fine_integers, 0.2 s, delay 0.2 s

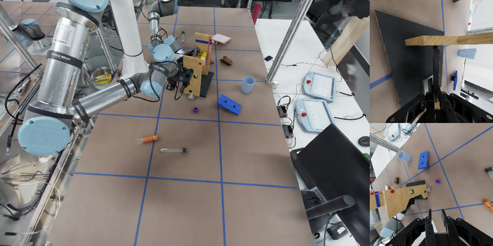R 330 -391 303, 10 44 -89, -35 -82 -45, 30. L 423 -76 69, 60 -42 -68, 68 -18 71, 11. Camera 414 -1141 1008, -3 58 -82, 100 6 0
32967,-39106,30318,-26197,5117,-157,3037,42313,-7644,6889,19353,13289,3500,1083

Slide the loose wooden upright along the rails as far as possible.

35976,-32771,20239,-23602,12135,1737,2440,42308,-7667,6942,19352,13291,3511,40
